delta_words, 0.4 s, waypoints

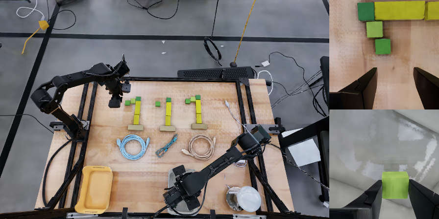R 101 993 49, 0 100 1, -40 -1 92, 27. L -226 945 492, 14 99 -2, -1 -1 -100, 37. Camera 1043, 1 91 41, 100 -1 0

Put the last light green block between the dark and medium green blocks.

R right 1 up 94 tipaway 0 close 13 L right 0 tipaway 0 close 1
